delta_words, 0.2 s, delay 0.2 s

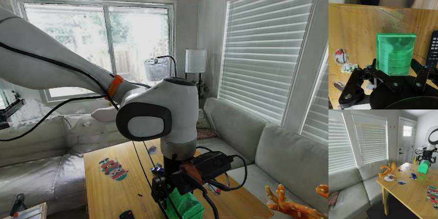R 31 415 340, 0 100 0, -87 0 -50, 88. Camera 480, -1 37 93, 100 2 0

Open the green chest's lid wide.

R up 15 near 1 tipaway 0 open 1
